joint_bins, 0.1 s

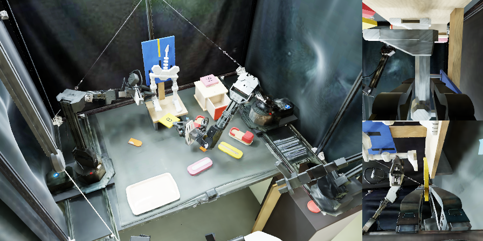R joints 19 36 12 91 -84 48, 62 21 117, 92 38 -10, -9 -4 -100, 7. L joints 52 4 35 -105 53 130, 240 66 201, -3 -98 -22, 100 -3 0, 18. Camera -826 349 1153, 63 -26 -73, -38 -92 0

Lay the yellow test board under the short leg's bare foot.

127 128 127 127 129 128 0 128 128 128 128 128 128 0
